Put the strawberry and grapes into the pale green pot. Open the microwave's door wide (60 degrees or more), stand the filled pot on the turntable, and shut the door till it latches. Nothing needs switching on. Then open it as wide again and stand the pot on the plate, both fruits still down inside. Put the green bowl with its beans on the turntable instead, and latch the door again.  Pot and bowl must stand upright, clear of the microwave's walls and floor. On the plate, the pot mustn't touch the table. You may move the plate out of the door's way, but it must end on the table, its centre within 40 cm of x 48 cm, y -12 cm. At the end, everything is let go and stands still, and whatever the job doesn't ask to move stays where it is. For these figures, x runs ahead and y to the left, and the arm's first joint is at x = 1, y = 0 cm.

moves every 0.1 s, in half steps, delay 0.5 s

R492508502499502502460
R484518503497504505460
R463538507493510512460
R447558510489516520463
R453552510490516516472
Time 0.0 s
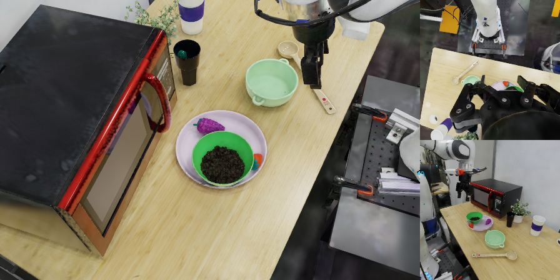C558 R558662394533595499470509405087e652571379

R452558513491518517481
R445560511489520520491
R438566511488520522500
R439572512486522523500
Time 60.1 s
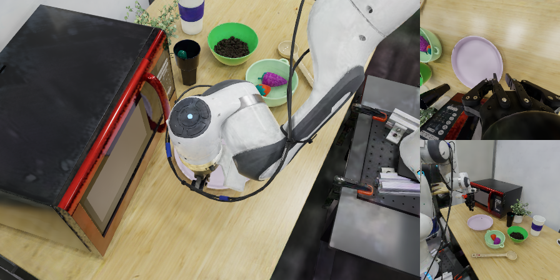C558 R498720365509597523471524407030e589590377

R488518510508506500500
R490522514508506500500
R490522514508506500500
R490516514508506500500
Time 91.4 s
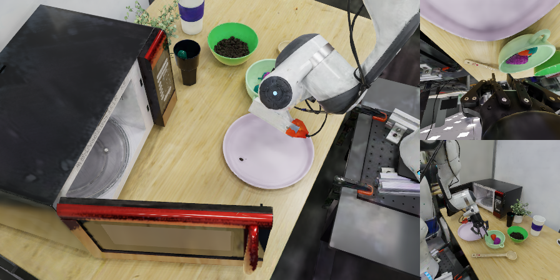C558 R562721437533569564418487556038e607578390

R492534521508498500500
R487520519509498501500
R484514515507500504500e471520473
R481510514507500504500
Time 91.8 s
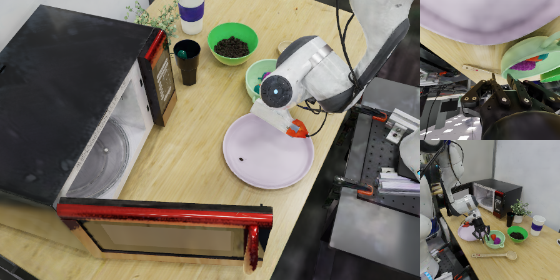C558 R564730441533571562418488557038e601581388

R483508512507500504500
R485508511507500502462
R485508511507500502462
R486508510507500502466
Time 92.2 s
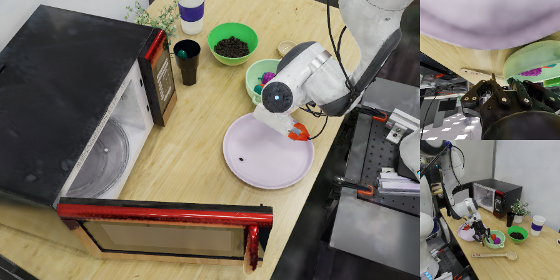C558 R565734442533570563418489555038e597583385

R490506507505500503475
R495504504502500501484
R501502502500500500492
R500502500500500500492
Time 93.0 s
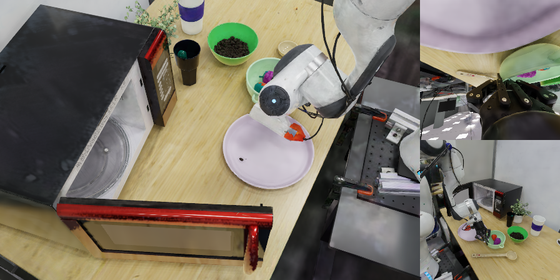C558 R563734443532569565418486555008e595585382

hold
R500494500
R500488500
R500466500
R499446498
R501426496
R502410493
R506414492
R512426490
R520446490495500497492
R524462489494500495492
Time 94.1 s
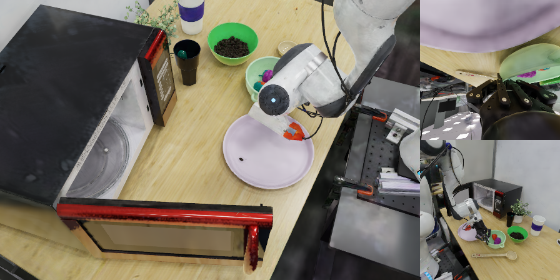C558 R562732444532568566418485555008e596584383

R524472490494500495492e541480504
R522476491496500495492
R520478490496498495492
R519482488494498495492
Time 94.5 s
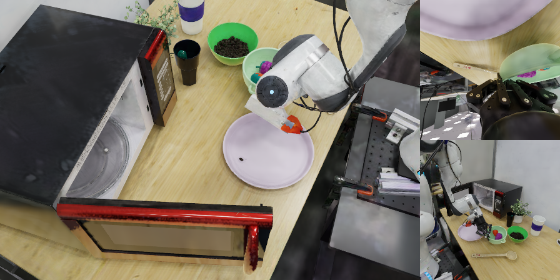C558 R560724444531568567418483555008e602580384

R516482491
R511484495
R505486496
R501492498
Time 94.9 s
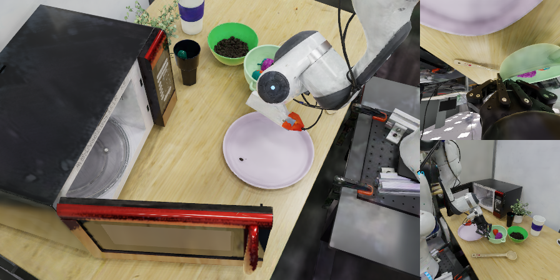C558 R561723444531568566418484555008e604579384

hold
hold
R499504502
R499504502
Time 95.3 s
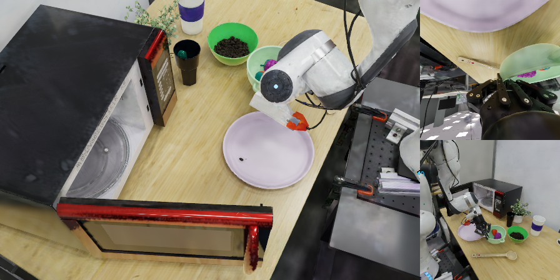C558 R563721443532569565418487555008e607578384

R497504503
R497504503
R497504503
R497504503
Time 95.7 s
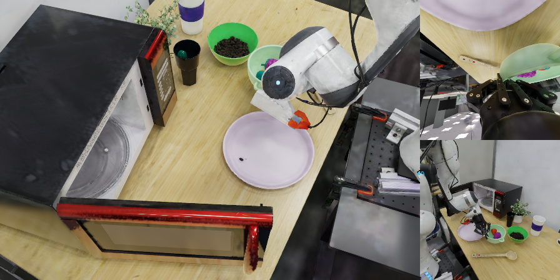C558 R563720442532569564418487555008e609577385

R497502503
R497502503
R495502504
R494500502
R494500502
R496500501
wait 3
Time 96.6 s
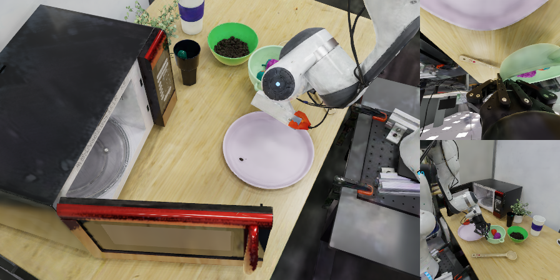C558 R564721443532569565418487555008e608577385

hold
R492498494501496502492
R484494488501490502492
R462488472501478502492
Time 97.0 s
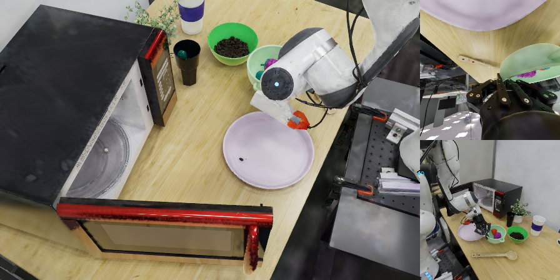C558 R563721443532569565418487555008e608577384

R444480461501468502492
R430474448500458500492
R424468444498454501492
R437470452498460501492
R438468454498458499492
R435468453498456499492
R443472459498460499492
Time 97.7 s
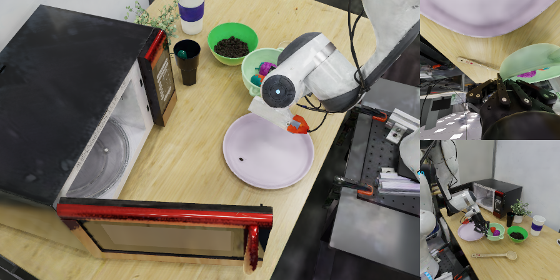C558 R556719438524568569412486545008e608577383

R439474452496458499492
R432476448496456499492
R440480456496460499492
R437478450496458499492
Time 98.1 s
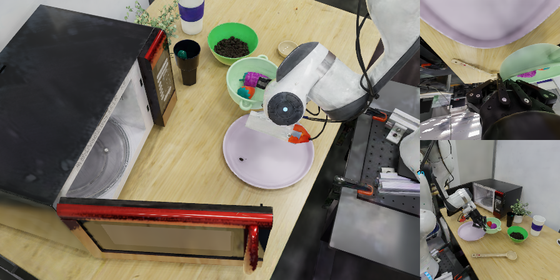C558 R546716431511567573405485527008e610576381

R432478448497454497492
R440480454497460497492
R436480449498458499492
R431482446498454499492
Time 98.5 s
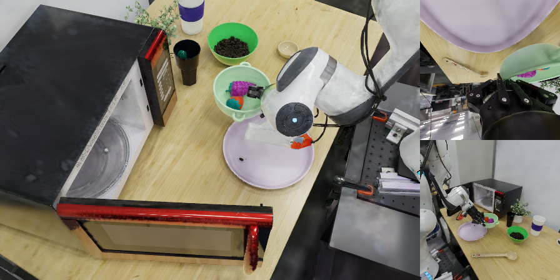C558 R537714424497568574402485510008e611576381

R440486454498460499492
R437488450499460498492
R429490446499456498492
R435494451499460498492
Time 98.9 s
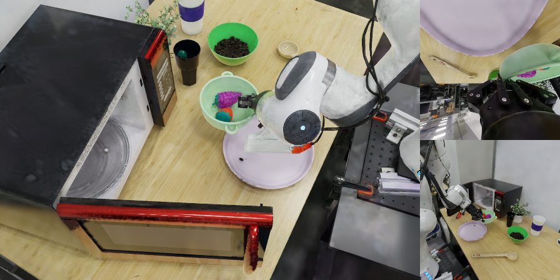C558 R528712417484568572401485492008e612576380

R429498453501464496492
R423502453501466496492
R419504454501468498492
R411506454501470498492
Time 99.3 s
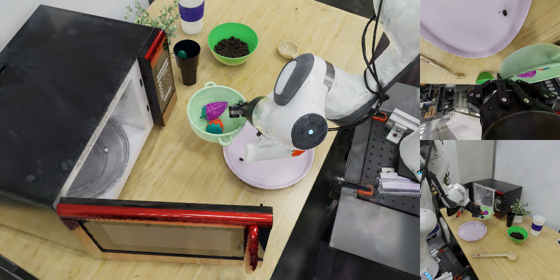C558 R520711410472568567404485476008e611576379

R407508455503474497492
R402508455503474497492
R425508467501480498492
R425510469501482498492
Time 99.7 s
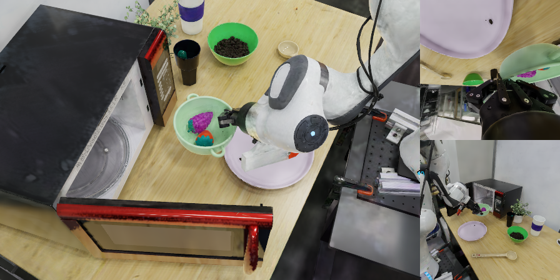C558 R509710402461569561410485460008e609577377

R420510470501484496492
R410510467499482496492
R399510472499484496492
R395512480499488496492
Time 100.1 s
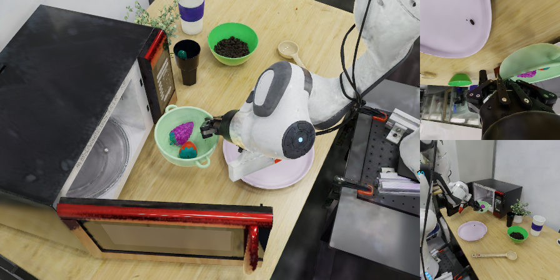C558 R496710396455568558414485451008e603581373

R400514489499490496492
R398514494499492496492
R395514499499494496492
R401514503499496496492
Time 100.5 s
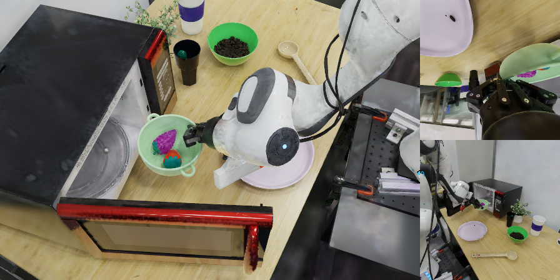C558 R485710391451568555417485446008e598585369

R397514505
R394514508499498496492
R406514508
R403516511499502498492
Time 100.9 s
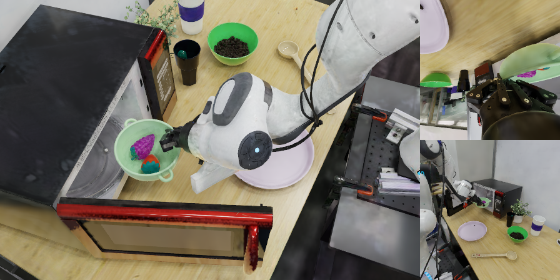C558 R472710390451568555418485445008e590591367

R402516514501506498492
R423512513
R423516513501506498492
R428518516
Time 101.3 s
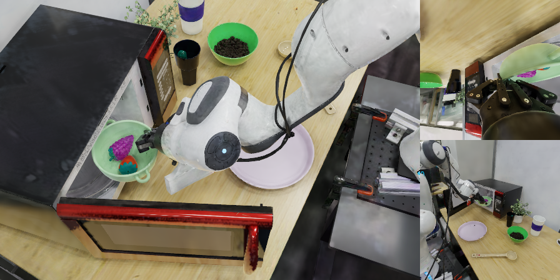C558 R459711390452569554418485445008e583599366

R438516517501504498492
R443518520
R451520517501504498492
R455518518
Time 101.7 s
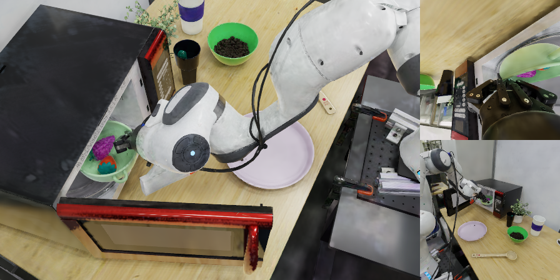C558 R448713390454569556416485448008e576607367

R463514516
R469512516
R476512516
R477512515499502496492
